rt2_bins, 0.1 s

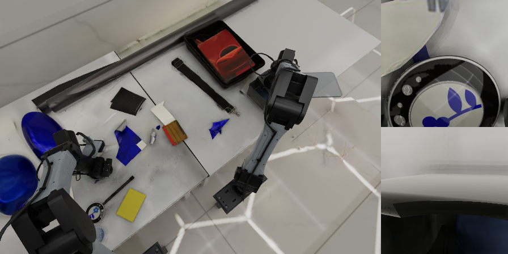R 275 -619 16, 35 -20 -92, -93 1 -36, 0. L 386 172 14, 7 -6 -100, -65 -76 0, 96. Camera 9 0 810, 35 -26 -90, -60 -80 0

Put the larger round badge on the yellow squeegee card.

0 128 128 128 128 128 128 255 128 128 128 128 128 128 5
